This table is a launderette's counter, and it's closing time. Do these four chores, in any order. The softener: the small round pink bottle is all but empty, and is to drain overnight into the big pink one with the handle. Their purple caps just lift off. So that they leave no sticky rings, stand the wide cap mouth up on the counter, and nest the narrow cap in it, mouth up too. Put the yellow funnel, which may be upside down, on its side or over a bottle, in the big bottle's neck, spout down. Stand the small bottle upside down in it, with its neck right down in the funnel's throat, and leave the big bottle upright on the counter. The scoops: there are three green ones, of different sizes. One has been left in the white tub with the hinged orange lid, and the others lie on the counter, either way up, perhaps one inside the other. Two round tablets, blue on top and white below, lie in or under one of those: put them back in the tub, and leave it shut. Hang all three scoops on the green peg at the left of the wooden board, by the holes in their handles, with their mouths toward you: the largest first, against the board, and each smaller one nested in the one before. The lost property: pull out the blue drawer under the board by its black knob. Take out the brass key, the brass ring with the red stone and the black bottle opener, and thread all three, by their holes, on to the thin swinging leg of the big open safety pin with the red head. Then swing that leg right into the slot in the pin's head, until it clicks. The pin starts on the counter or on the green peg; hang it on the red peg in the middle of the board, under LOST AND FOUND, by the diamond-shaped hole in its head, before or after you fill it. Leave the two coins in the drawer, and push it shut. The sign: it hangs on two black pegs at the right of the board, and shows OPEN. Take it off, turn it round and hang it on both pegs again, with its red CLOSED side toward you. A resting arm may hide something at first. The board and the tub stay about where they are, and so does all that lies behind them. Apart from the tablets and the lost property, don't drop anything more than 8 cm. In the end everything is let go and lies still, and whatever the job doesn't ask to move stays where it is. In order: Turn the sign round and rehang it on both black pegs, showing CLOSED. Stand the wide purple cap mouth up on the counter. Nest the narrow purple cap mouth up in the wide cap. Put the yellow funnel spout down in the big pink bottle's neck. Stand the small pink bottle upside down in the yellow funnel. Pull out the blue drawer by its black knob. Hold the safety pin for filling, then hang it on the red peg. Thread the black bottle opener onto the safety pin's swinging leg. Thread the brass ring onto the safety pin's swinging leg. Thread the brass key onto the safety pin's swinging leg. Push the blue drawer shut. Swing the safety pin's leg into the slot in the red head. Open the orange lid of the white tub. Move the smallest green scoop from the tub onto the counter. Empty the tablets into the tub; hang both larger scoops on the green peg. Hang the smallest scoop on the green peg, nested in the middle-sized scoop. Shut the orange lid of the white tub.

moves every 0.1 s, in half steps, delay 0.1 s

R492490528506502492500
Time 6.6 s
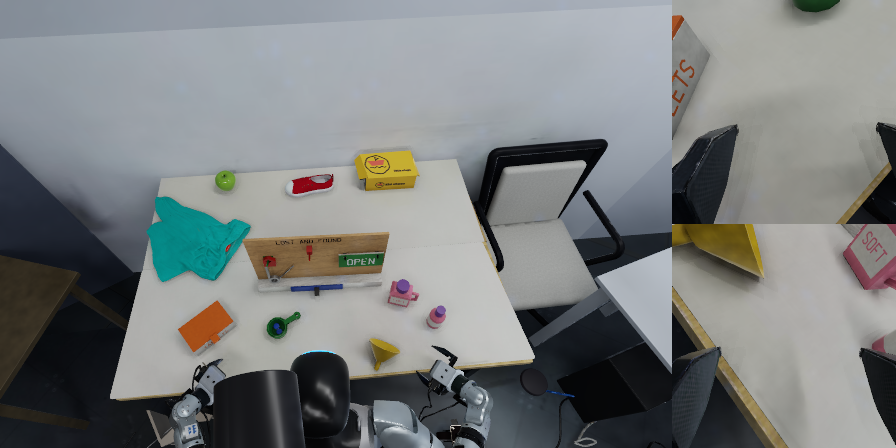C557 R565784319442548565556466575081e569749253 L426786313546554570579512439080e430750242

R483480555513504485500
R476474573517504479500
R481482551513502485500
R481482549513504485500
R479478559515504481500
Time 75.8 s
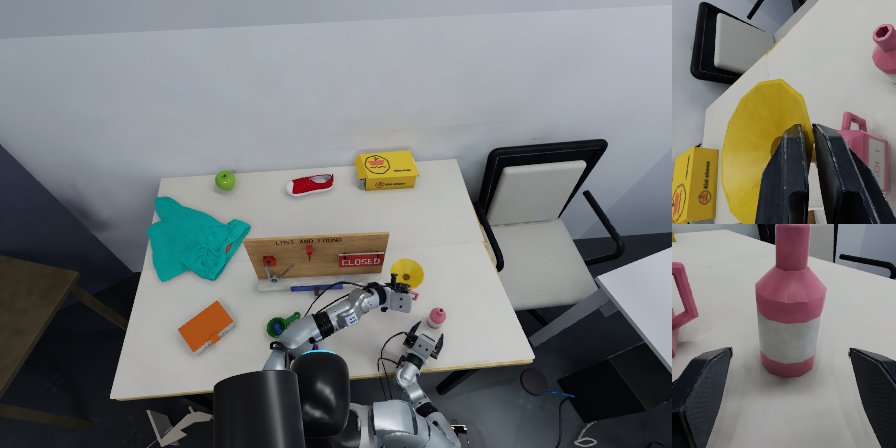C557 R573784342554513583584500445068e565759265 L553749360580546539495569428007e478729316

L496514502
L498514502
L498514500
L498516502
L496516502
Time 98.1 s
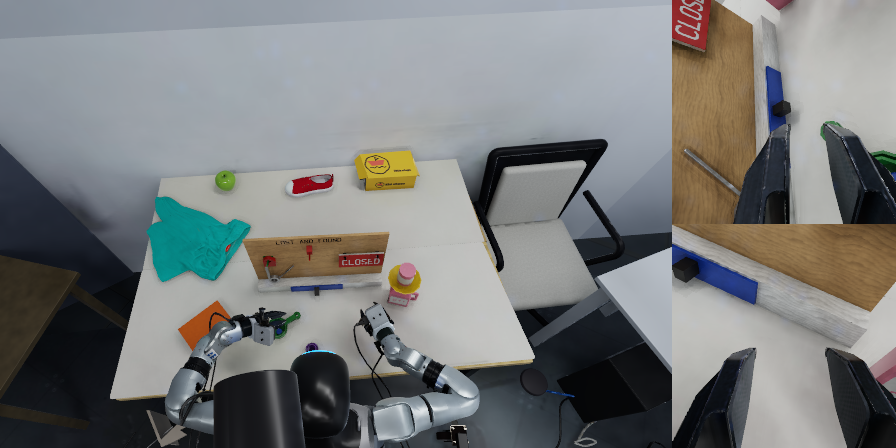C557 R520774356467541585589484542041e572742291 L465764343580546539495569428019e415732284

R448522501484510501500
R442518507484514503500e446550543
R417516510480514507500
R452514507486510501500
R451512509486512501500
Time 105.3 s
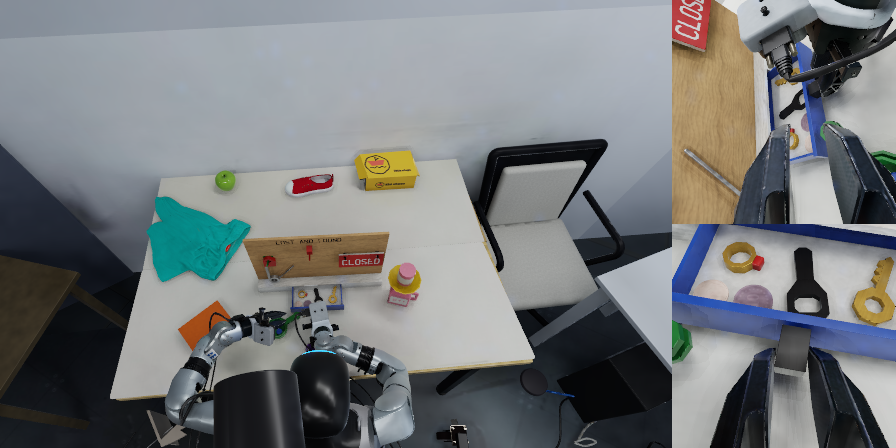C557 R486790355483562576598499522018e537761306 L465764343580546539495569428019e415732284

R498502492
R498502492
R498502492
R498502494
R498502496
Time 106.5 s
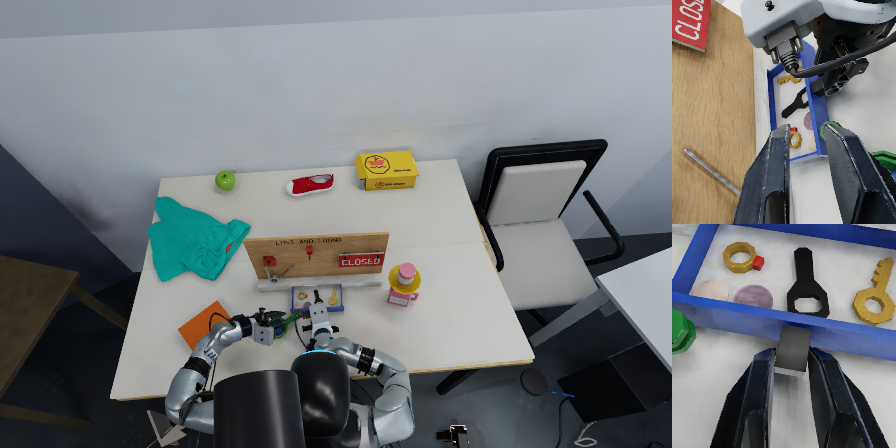C557 R485790354482562576597500523025e537761305 L465764344580545540497569428033e415732283

R502490498500502500514 L491488522500468470520
R506478498 L493482526502466468500
R506468496 L493482526504466468500
R504464496500500498500 L493480526504466468500
R504462498 L493482526502466466500
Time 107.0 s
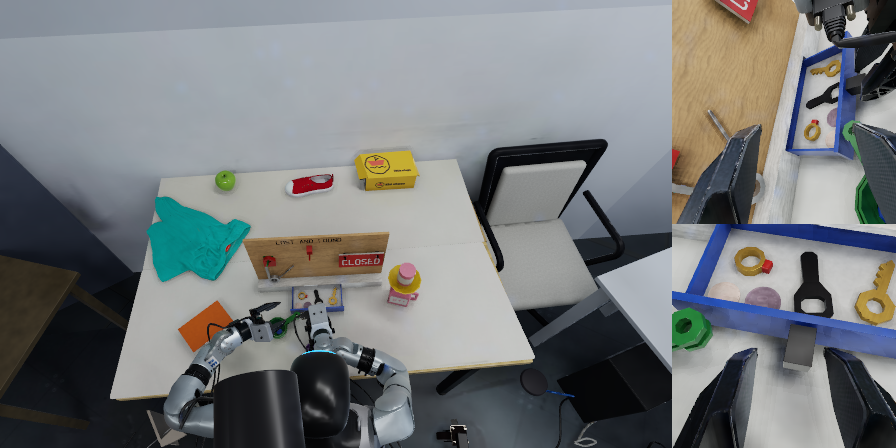C557 R485786353481563576597501523039e538761306 L462763349575528560530567432053e415734281

R506464498 L493484524502466466500
R534474496 L491484524502468468500
R564482495 L491486520502470472500
R562488495 L493488516501478478500
R558488493 L495490514501478478500
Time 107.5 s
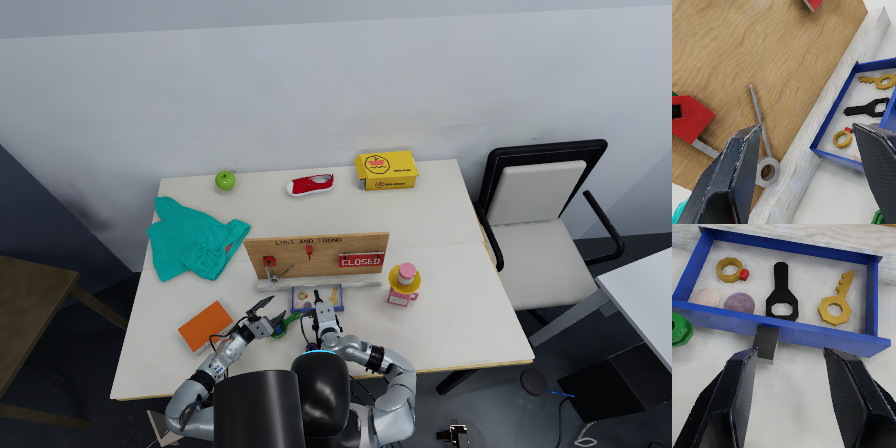C557 R494781352483563576597499523039e545759305 L460760353563512577558558443053e415737279

R565490491 L495490516501476476500
R560492493 L495492512501480480500
R558488493 L495492514501480480500
R566490494 L493490516501476476500
R562490495e550484465 L495492512499480478500
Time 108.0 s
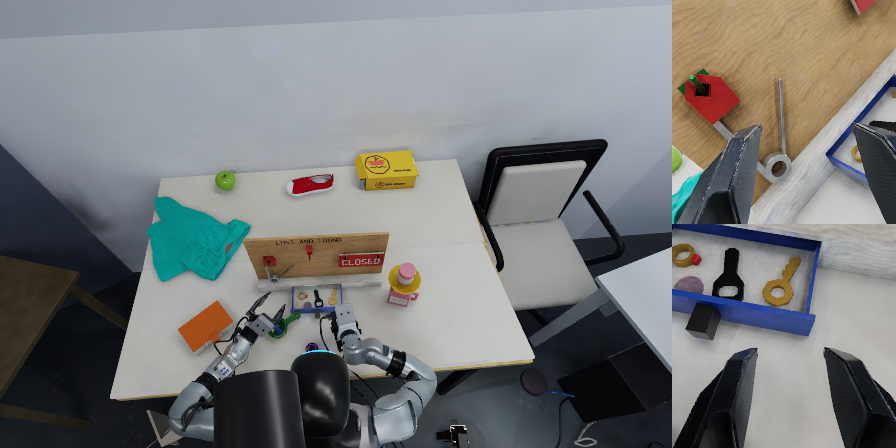C557 R509781350483563575597499523039e556757300 L459758357550502587576548456053e416741279

R528490500e521496481 L493492514499478478500
R508492504 L493490516501472474500e514536497
R506496504 L493490518502468470500e520544499
R506498502 L491486520502468470500
R506500502 L489484519502468470500
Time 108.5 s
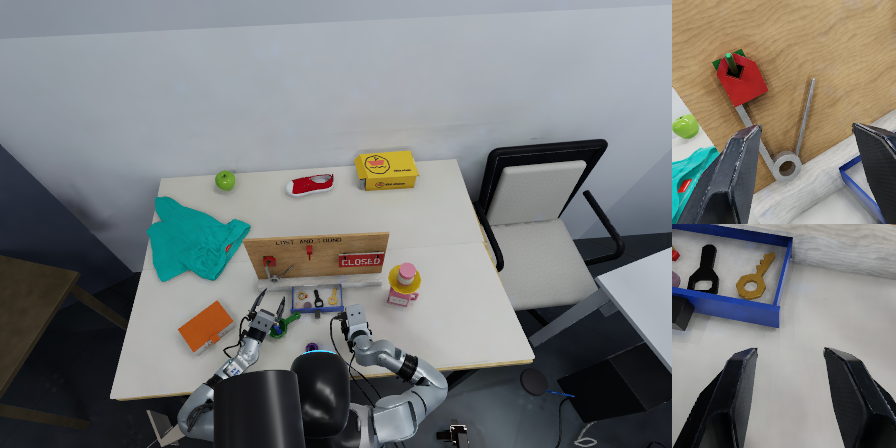C557 R511779349481563576597500524039e561755297 L456757361529494596592531475053e420748279

R508500502 L491486520502468468500
R506500502 L491486518502468470500
R506500502 L493488518502468470500
L495488520503478478500
L499490518503486486500
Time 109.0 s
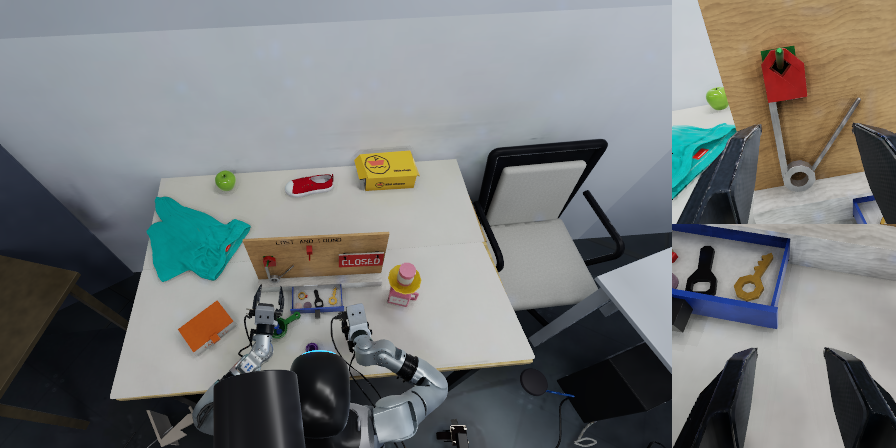C557 R512779350482563576597500523039e561755297 L454754365503489599600508498053e425755282

L497494518500490492500
L501496516500494494500
L501496516500494494500
L501496516502494494500
L501494514502496494500
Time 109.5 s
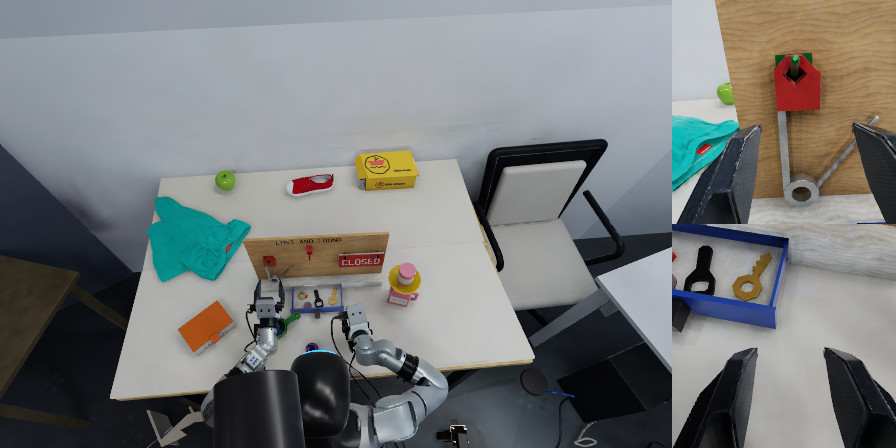C557 R512779350482563576597500523039e561755297 L453754369496489599600503505053e428757285

L502494508
L504494502
L508494500
L510494499
L510494499
L510494499
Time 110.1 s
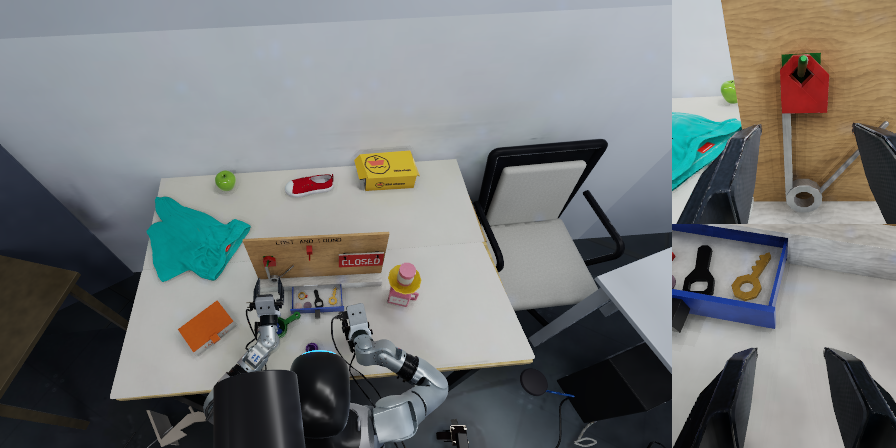C557 R512779350482563576597500523039e561755297 L452754370493489599600502507053e429757287

L508494500
L506496498
L506496498
L504498498
hold
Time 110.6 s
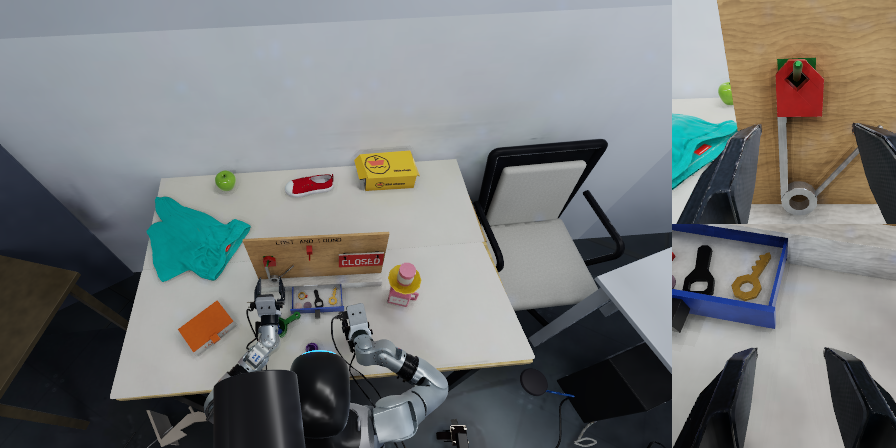C557 R512779350482563576597500523039e561755297 L453753370494488599600501506053e429757287

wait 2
L497502520
L494502536498502500500
L490504538
L488506531
L488504529
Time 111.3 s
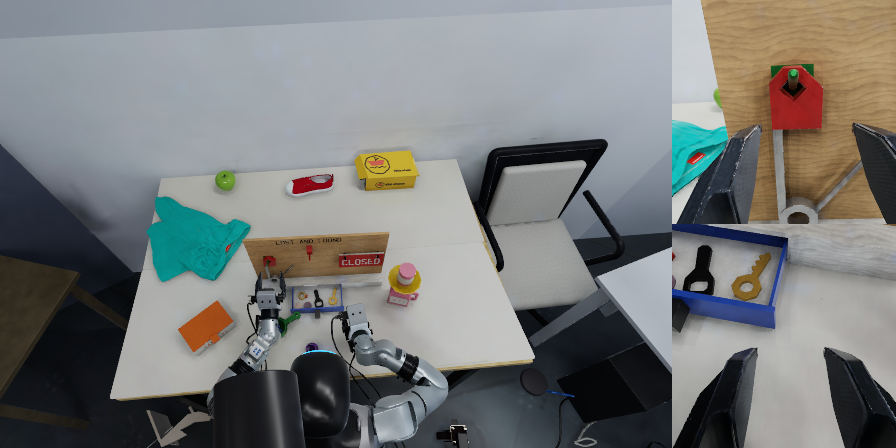C557 R512779350482563576597500523039e561755297 L453753376496488599600502505053e431757291

L488502527
L489502523496498498500
L491502520
L493502520
L493502520
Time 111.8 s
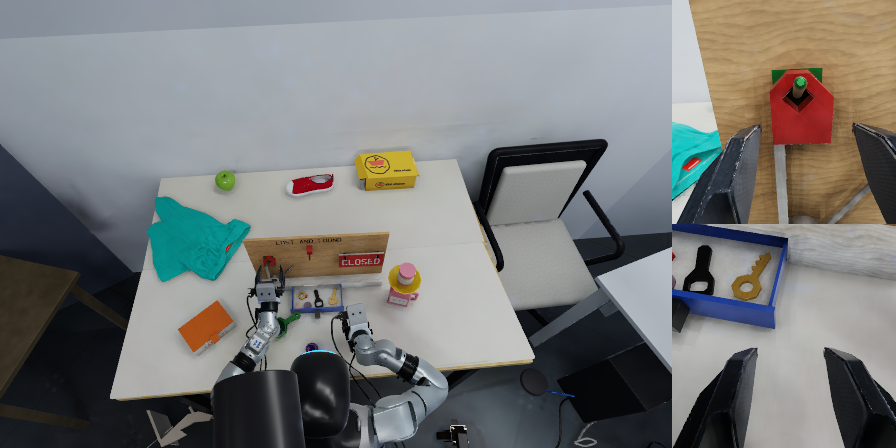C557 R512779350482563576597500523039e561755297 L452753380496489599600502505053e432757294

L493500520
L493500514
L494498508
L494498504
L496496502500500496472
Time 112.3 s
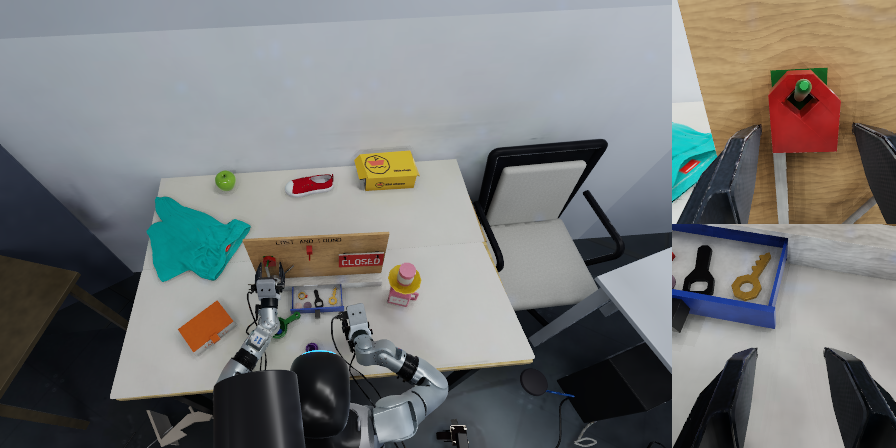C557 R512779350482563576597500523039e561755297 L452753383495490599600502505053e433756295

L496496502500500496472
L496496502500498498484
L496498502500500498490
L496498502500500498490
L496498502500500500490
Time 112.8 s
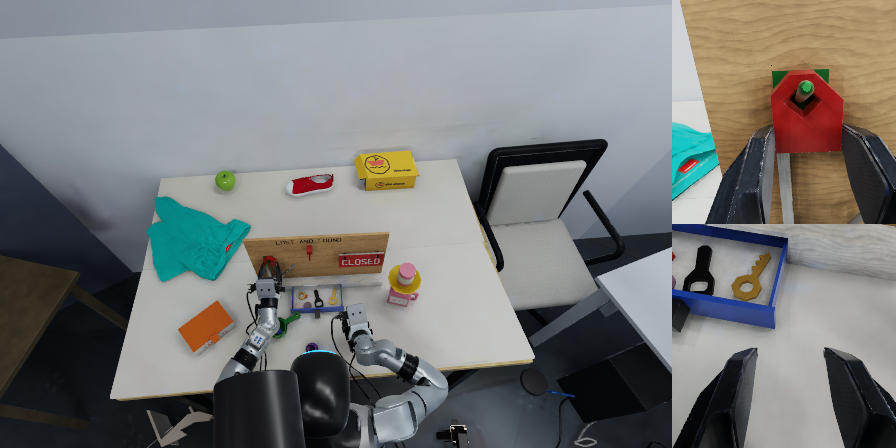C557 R512779350482563576597500523039e561755297 L452753383496490599600501504036e433756295

L496498502
hold
hold
hold
L499486480
L500476460
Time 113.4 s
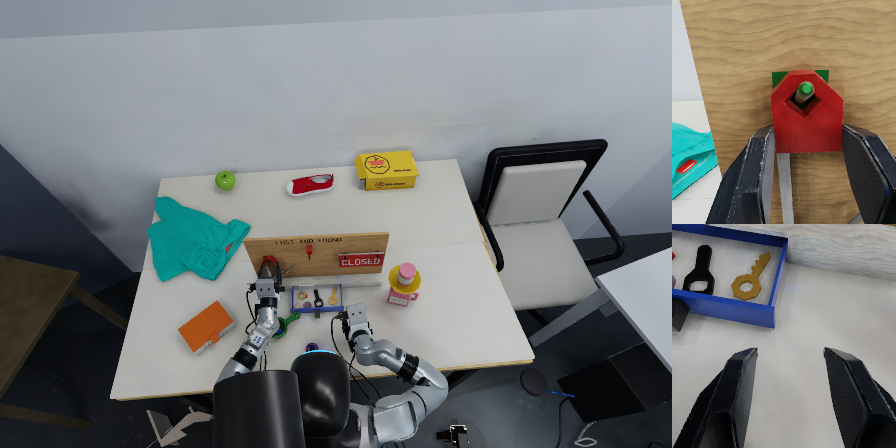C557 R512779350482563576597500523039e561755297 L451753382495490599600502505036e432756294

L509468442
L509464440
L508468454
L508474466
L494504460509494488490
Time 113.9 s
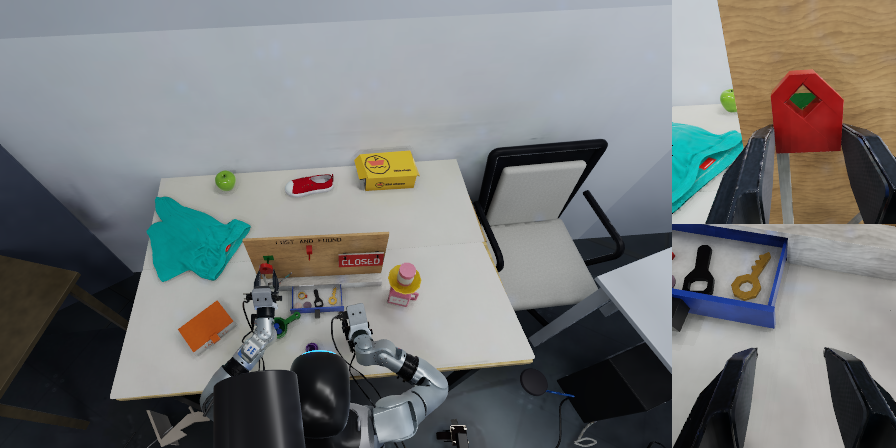C557 R512779350482563576597500523039e561755297 L452746372495490599600502505036e427755288

L475526445517486481490
L477518451519486483490
L475508451525486485490
L467518444525482483490
L473520450519484485490
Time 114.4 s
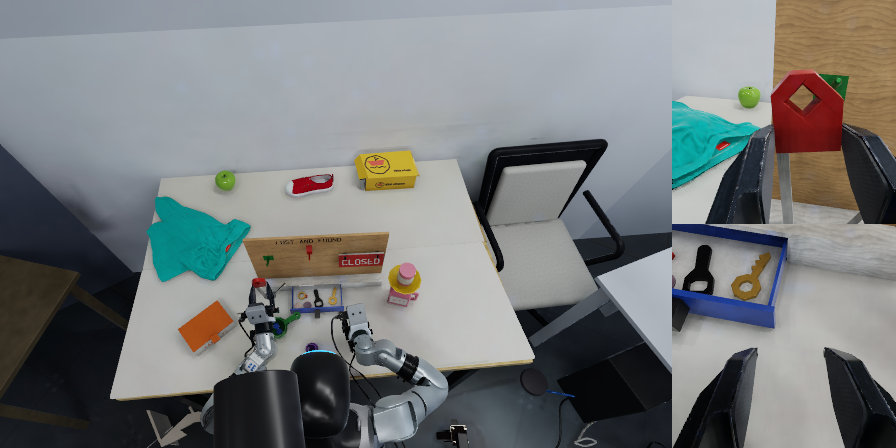C557 R512779350482563576597500523039e561755297 L445752362480481596598487518036e428759280

L475516453521486485490
L475518453521486485490
L475524451519486485490
L488512465512492493490
L492510472510496495490e519514473
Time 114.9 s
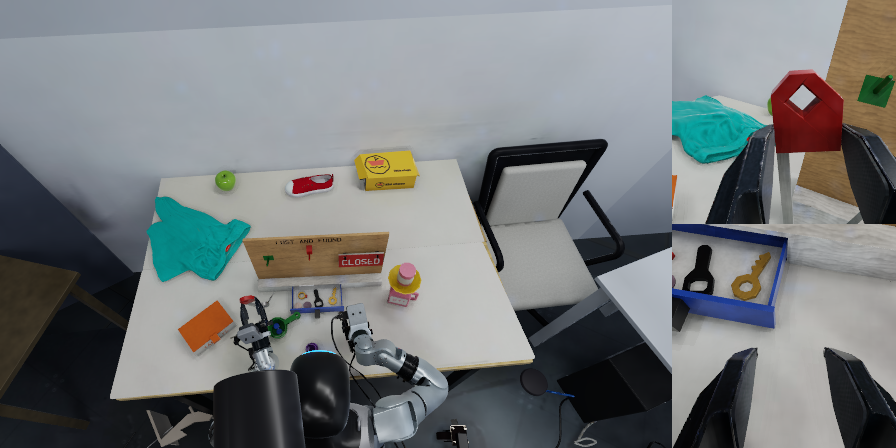C557 R512779350482563576597500523039e561755297 L438756353466471589593474527036e433764272

L494514472508496494490e519514475
L492516472506494492490
L497512476506496494490
L499514478504498494490
L499514480504498496490
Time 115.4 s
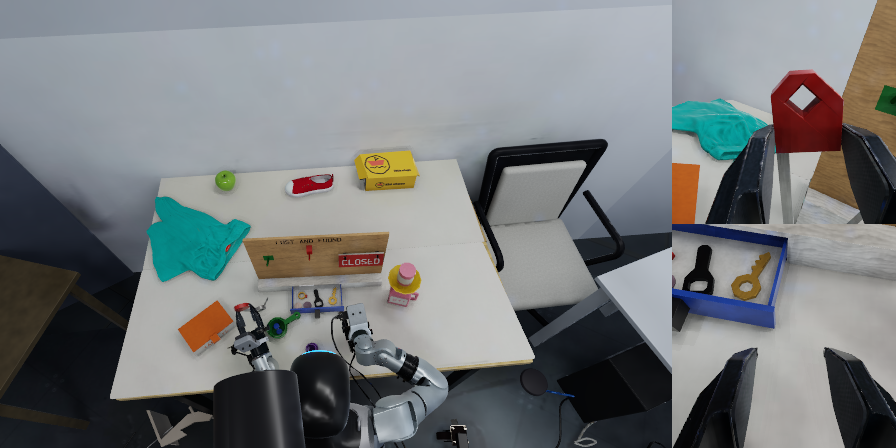C557 R512779350482563576597500523039e561755297 L435757349459468586590467530036e436766269

L501514480504500496490
L501514480504500496490
L503512480502500496490
L507510486
L511508491
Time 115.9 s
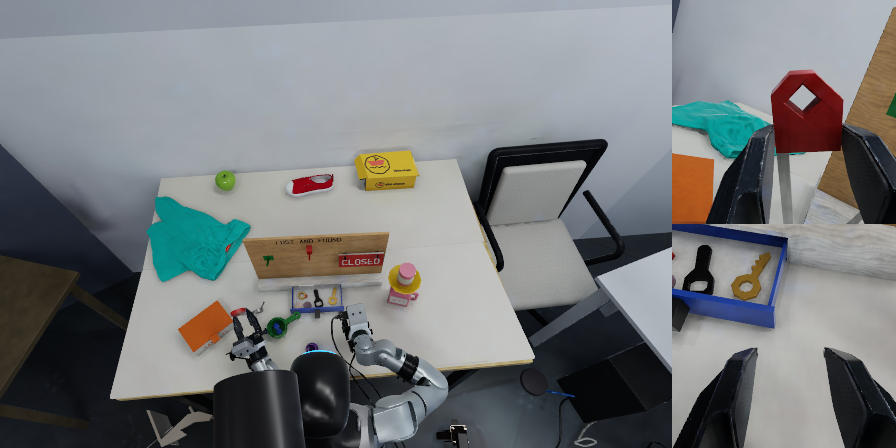C557 R512779350482563576597500523039e561755297 L433758346456466583588464532036e437767268

L510508493
L510508493
L512508493
L512508495
L510504497
L508502496
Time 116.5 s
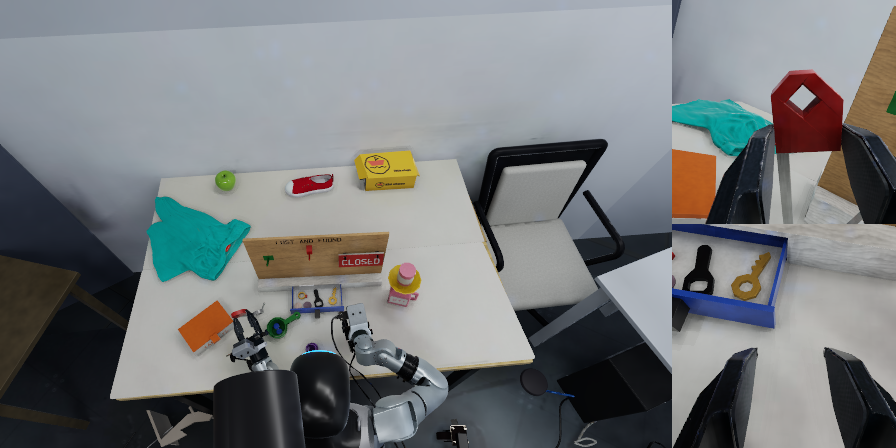C557 R512779350482563576597500523039e561755297 L433759345456467584588464532036e437767267

L506502498
hold
hold
hold
hold
R473502513494500498488
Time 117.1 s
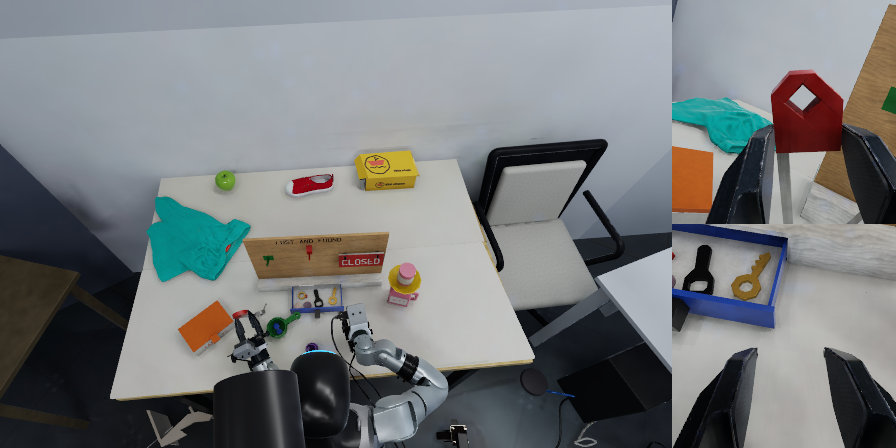C557 R512779350482563576597500523039e559755299 L434759345457467584588464531036e437767267

R446502527488498497488
R434508530482498495493
R440516529478498493500
R440516527478498493500
R447514525480500493500
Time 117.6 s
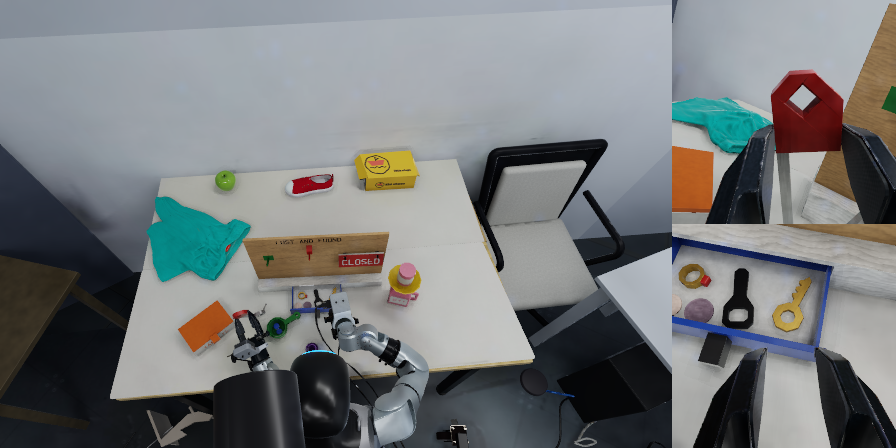C557 R497778357481569570597501526028e548754308 L434760345457467584588464531036e437767267

R465514516486500495500
R475516517490500495500
R475514519492500498500e462502508
R473512519494498498500e460502508
R483508521496500498500
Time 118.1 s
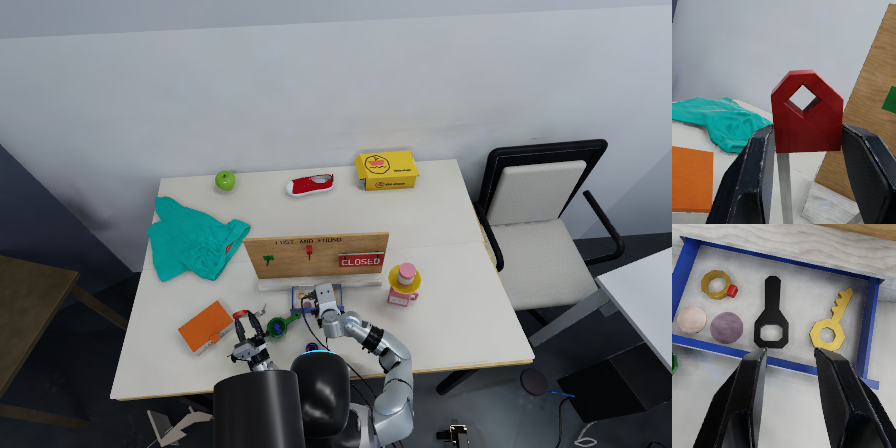C557 R489782360482576563596501527028e538752314 L434760345457467584588464531036e437767267

R491504522
R485502515
R485502513500500500500
R485502513498498500500
R485502513
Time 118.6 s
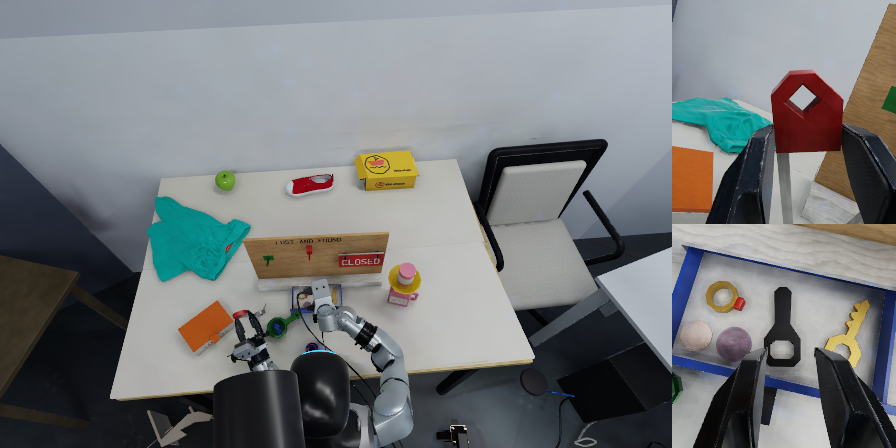C557 R488783364483577561597501526028e534751315 L434760345457467584588464531036e437767267

R487502509e480500501
R492500504e484504497
R496496504
R502498504
R498498500
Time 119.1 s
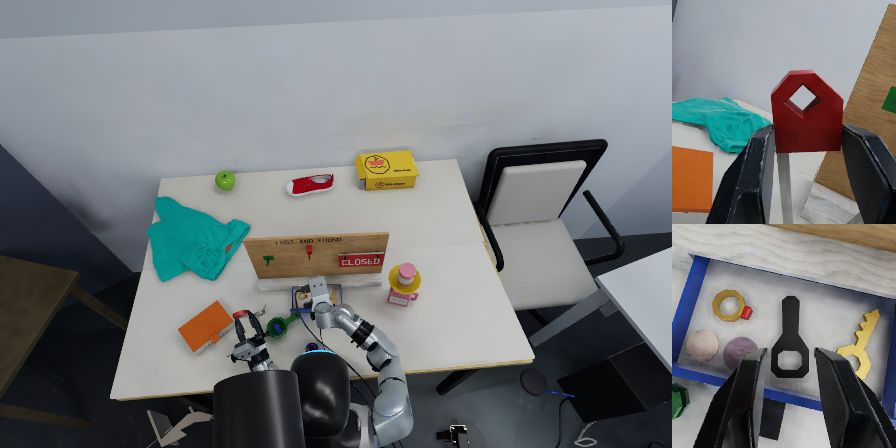C557 R486783365483578561596501526028e532751315 L434760345457467584588464531036e437767267

R498498500
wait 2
R495514510
R493526520502500498500
R497528522
R499522522
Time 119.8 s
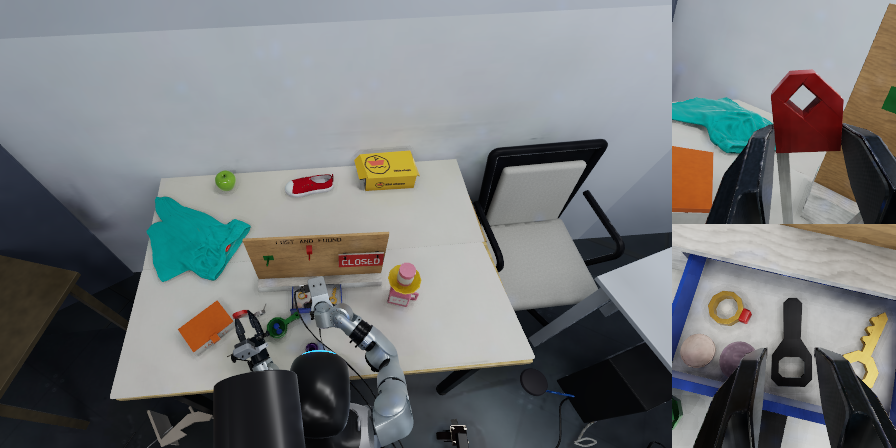C557 R485787367483578561596500527028e530750315 L434760345457467584588464531036e437767267

R499518518
R497514518
R497510514
R497510514
R497510514
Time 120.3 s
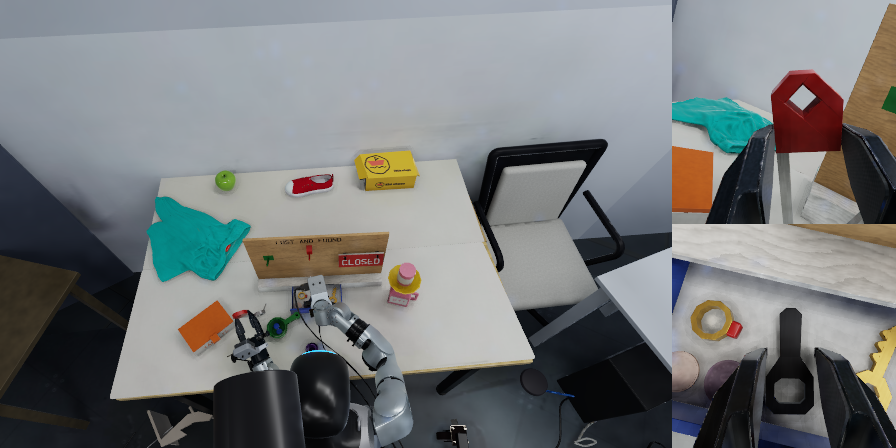C557 R485791370484578561596500526028e528749316 L434760345457467584588464531036e437767267

R497510514
R497508514
R500506508
R502506502
R502504498500500498478
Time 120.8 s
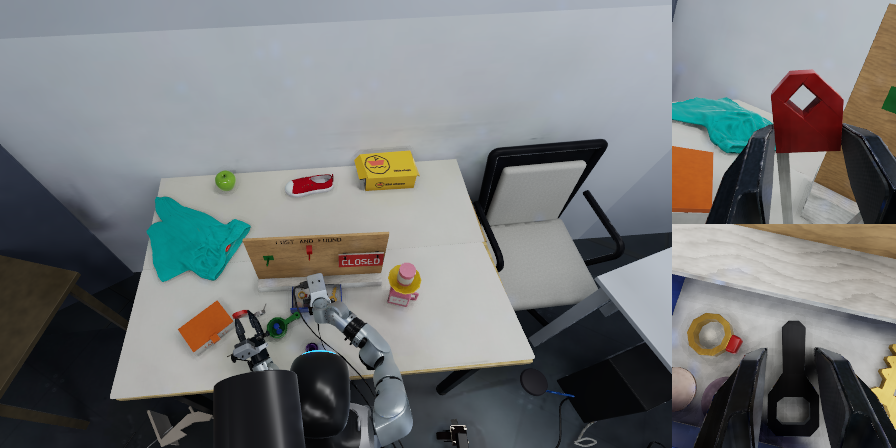C557 R484791372483577562597500526028e526748316 L434760345457467584588464531036e437767267

R502506498500500498478
R504504500500502498490
R504504500500502498495
R504506498500500498495
R504504498498500498495
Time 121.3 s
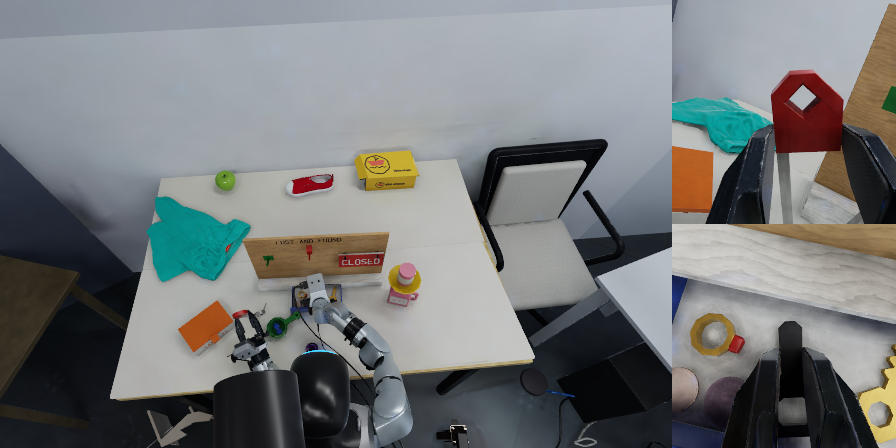C557 R484791372483576563597500526012e526748316 L434760345457467584588464531036e437767267

R504504498
R504504498
R502504498
R502504498
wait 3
R502484498
R502468498
R498452498
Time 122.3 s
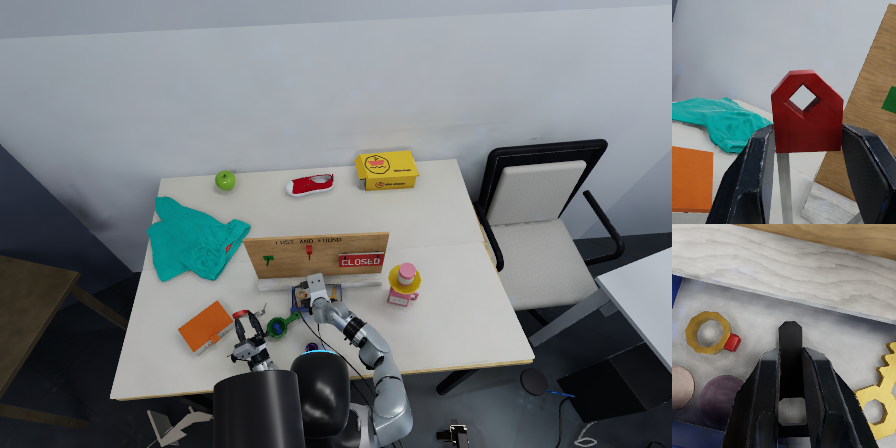C557 R486791371486578561597497525012e526748317 L434760345457467584588464531036e437767267

R486438503504498506490
R480436507506498508490
R482446507506498508490
R452432493509496515490
R421412480513492521490
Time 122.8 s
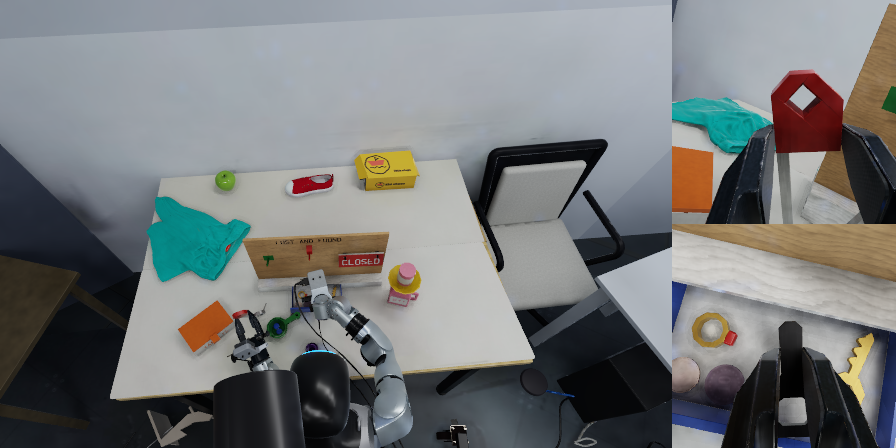C557 R486783371487578561597497525012e526746318 L434760345457467584588464531036e437767267

R399396471515488527490
R398394468515488527490
R400394469515490527490
R402396467515490527490
R406398467513492527490
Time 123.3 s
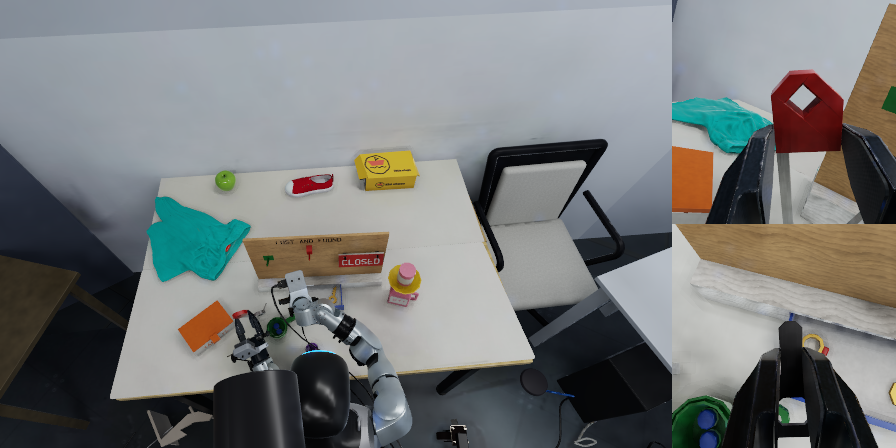C557 R465765363470570565593508535012e519743317 L434760345457467584588464531036e437767267

R406398465511492527490
R431432478507494522490
R458468490503498516490e475496489
R474488499503500512490e484504491
R476488499506500508490
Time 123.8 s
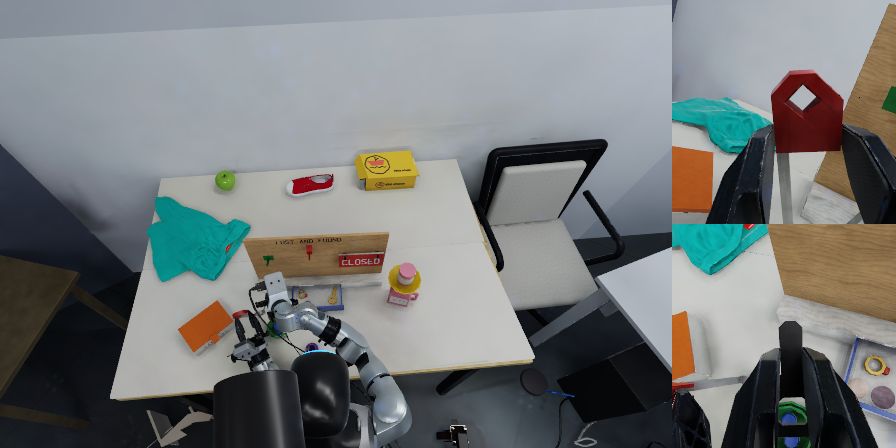C557 R452755358459564565590517540012e511739316 L434760345457467584588464531036e437767267

R482488503506500508490
R476488499506498508490
R476486499506498508490
R484484499506500506490
R486480499506500506490
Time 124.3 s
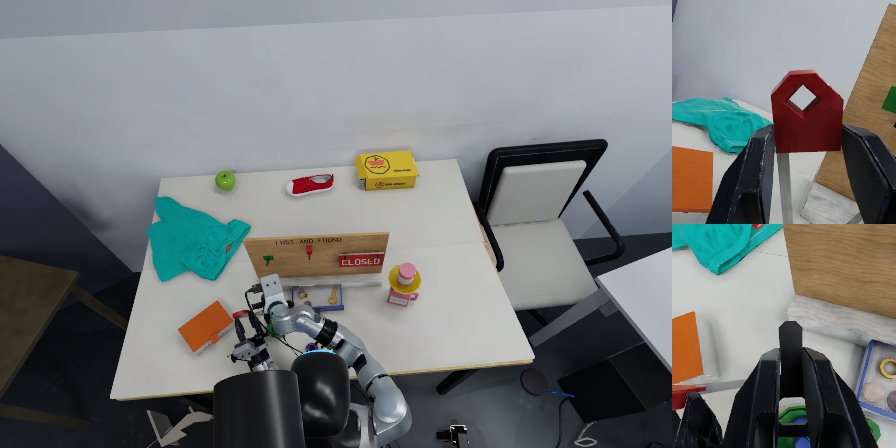C557 R450756358459563565590517540012e510739315 L434760345457467584588464531036e437767267

R490480499506500506490
R490480501506500506490
R488480499506500506490
R490480499506500506490
R492484500504500506490
R494486500
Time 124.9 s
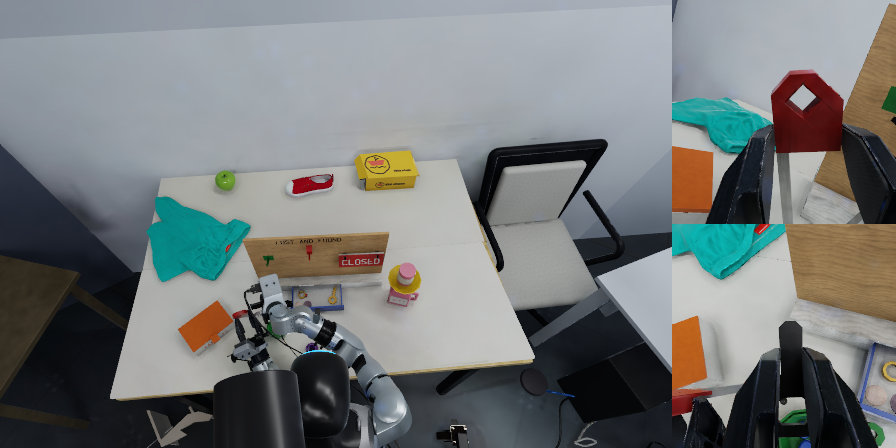C557 R449755358458561567590518540012e509739315 L434760345457467584588464531036e438767267

R496492500
R498496500
hold
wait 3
R498504500498498504490
R496510500494498508490
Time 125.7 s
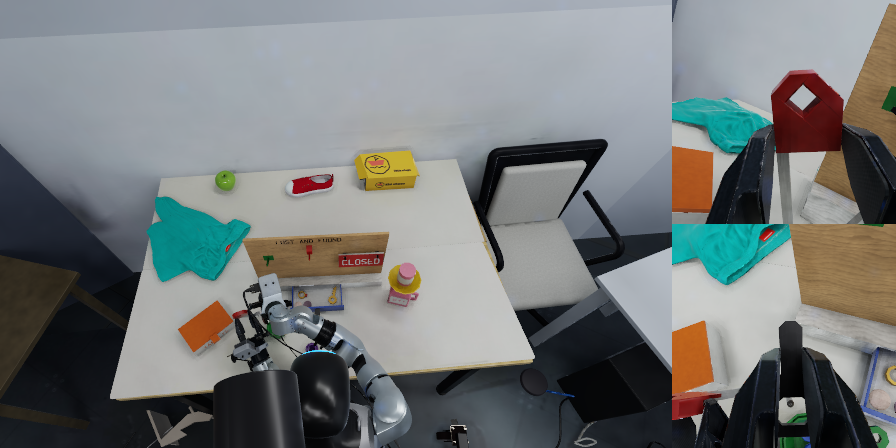C557 R448754358456560567589520540012e509739315 L434760345457467584588464531036e438767267

R496516502494500508490
R498518502
R498526504
R496530502
R496526502
